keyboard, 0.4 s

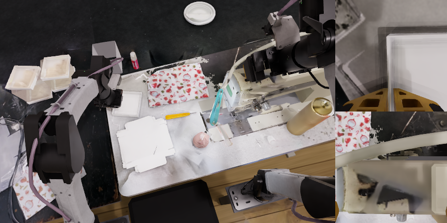R 235 479 342, -12 88 46, 97 0 26, 94. L -250 766 389, 1 98 18, 100 1 -10, 3. Camera 780, -5 91 41, 100 5 0

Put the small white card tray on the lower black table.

L> a1 r25 s4 x1
